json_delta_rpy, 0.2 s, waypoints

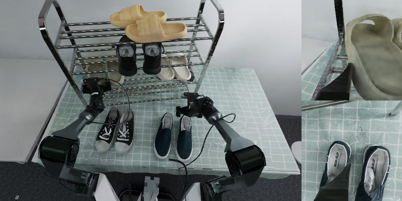R 344 -180 144, 32 9 -94, 5 -100 -7, 87. L 464 312 233, 93 24 -27, 25 -97 -1, 88. Camera -113 10 907, 57 1 -82, 5 -100 3

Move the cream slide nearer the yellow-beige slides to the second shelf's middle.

{"right": {"position": {"x": 27.6, "y": 9.5, "z": 29.3}, "rotation": {"roll": 4.3, "pitch": -11.3, "yaw": 4.2}}, "left": {"position": {"x": 0.0, "y": 1.8, "z": 1.1}, "rotation": {"roll": 0.0, "pitch": 0.0, "yaw": 0.5}, "grip": 0.86}}
